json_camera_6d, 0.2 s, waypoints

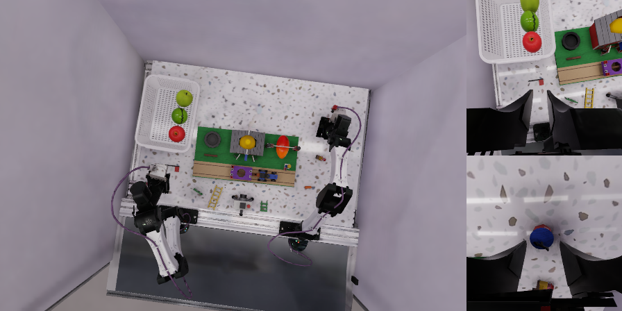R 453 -119 1400, 7 -42 91, 99 14 -1, 61. L -284 77 1190, 19 -72 67, 97 25 -1, 27. Camera 1429, -1 -4 -100
{"right": {"position": [0.453, -0.119, 1.400], "rotation": [0.125, -0.897, -0.424, 0.989, 0.145, -0.014], "gripper": 0.061}, "left": {"position": [-0.284, 0.077, 1.190], "rotation": [0.158, -0.655, -0.739, 0.969, 0.245, -0.009], "gripper": 0.027}}

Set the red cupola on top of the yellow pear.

{"right": {"position": [0.454, -0.130, 1.407], "rotation": [0.141, -0.888, -0.437, 0.987, 0.162, -0.012], "gripper": 0.061}, "left": {"position": [-0.284, 0.077, 1.190], "rotation": [0.158, -0.655, -0.739, 0.969, 0.245, -0.010], "gripper": 0.027}}
